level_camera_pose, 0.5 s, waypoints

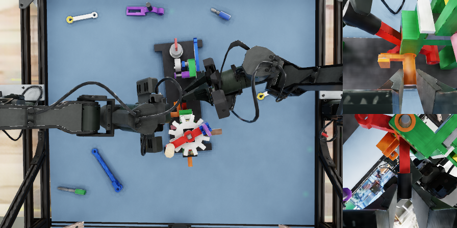R 23 571 40, -94 19 -28, 6 -73 -68, 16. L -27 614 -16, 66 75 0, 8 -7 -99, 14. Camera 697, -3 100 -2, 100 3 0
R506643260406519472506427432016 L493654246566575500508493401014

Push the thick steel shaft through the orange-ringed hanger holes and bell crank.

R506643260406519472506427432000 L493654246566575497508490401000
